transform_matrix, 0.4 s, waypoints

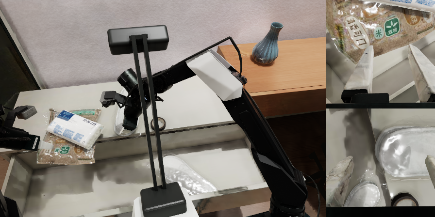R 360 64 372, 24 46 -86, 95 -29 11, 96. L 310 333 378, 23 -42 -88, -48 -83 27, 45. Camera -119 29 987, 63 -14 -77, -22 -97 0
right matrix: 0.197 0.950 0.243 0.360 0.840 -0.292 0.458 0.064 0.506 0.114 -0.855 0.372; gripper: 0.096
left matrix: 0.844 -0.483 0.232 0.310 -0.360 -0.832 -0.422 0.333 0.397 0.273 -0.876 0.378; gripper: 0.045

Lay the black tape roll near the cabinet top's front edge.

right matrix: 0.084 0.989 0.120 0.373 0.984 -0.101 0.149 -0.041 0.160 0.106 -0.981 0.352; gripper: 0.090
left matrix: 0.949 -0.010 0.315 0.235 0.006 -0.999 -0.052 0.311 0.315 0.051 -0.948 0.354; gripper: 0.074
